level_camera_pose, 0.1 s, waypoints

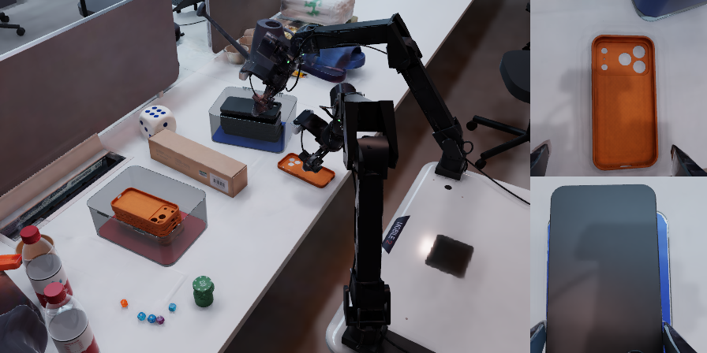R -12 755 1245, -46 88 13, 30 1 95, 81. L 132 772 1016, -32 86 39, 62 -13 78, 87. Camera 853, 0 63 77, 100 0 0
R497689561454588513530501595081 L533693504468586539562487578087

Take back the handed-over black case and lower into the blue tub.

R497691561454588513529501596069 L536697506458584536560496580089
